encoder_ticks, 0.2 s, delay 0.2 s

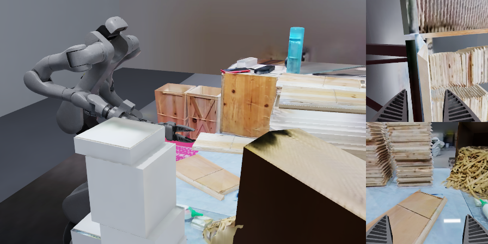R joints -127 3 7 -163 6 -17 6, 340 -250 193, 93 2 -36, 1 -100 -2, 119. L joints 100 -4 -13 -96 -80 14 -45, 336 253 11, 100 -9 -1, 1 -8 100, 60. Camera 980 -1668 833, -32 88 -34, 94 34 0
600,2078,2132,199,2112,1857,2114,119,3181,2003,1899,956,1138,2207,1530,60

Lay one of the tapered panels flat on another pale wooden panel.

600,2078,2132,199,2112,1857,2114,119,3163,2005,1897,985,1103,2242,1520,59
